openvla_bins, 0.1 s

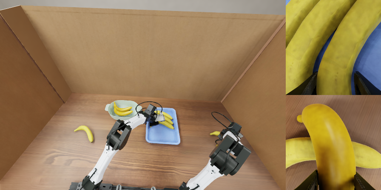R 619 345 855, 53 48 70, 35 63 -69, 36. L 127 226 998, 57 36 73, 9 86 -50, 42. Camera 901, 2 -69 -72

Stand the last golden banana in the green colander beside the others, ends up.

124 122 122 128 125 130 0 128 124 123 127 128 128 113
